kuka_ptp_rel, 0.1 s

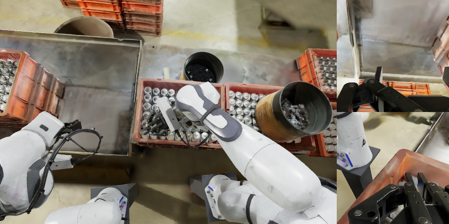R joints 8 -12 18 -144 73 111 51, 310 71 247, -32 81 -50, 93 36 -1, 13. L joints 2 -63 8 -161 6 126 4, 349 361 360, 48 1 -88, 1 100 2, 88. Camera 169 27 1027, 27 -8 -96, -10 -99 5

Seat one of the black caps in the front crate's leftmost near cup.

R: PTP_REL {A1 0.09, A2 0.03, A3 -0.05, A4 0.00, A5 0.00, A6 0.05, A7 -0.01}
R: GRIP(0.0)
L: GRIP(88.4)
